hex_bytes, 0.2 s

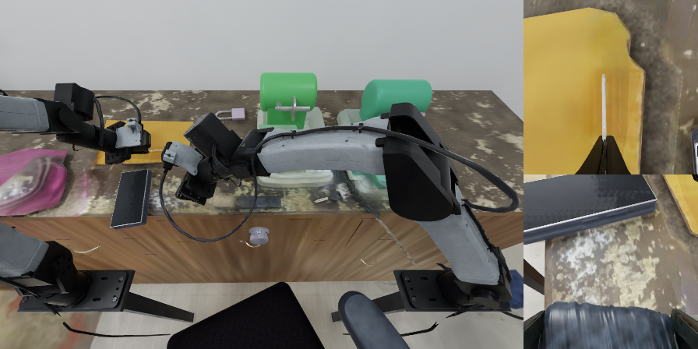R -189 467 310, -74 66 12, 12 -5 99, 76. L -342 487 435, 43 81 40, 14 38 -91, 1. Camera 535, 0 81 58, 100 0 0

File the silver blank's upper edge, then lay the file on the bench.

8167F47E58078017F56276E972E82D8927D3873FFF
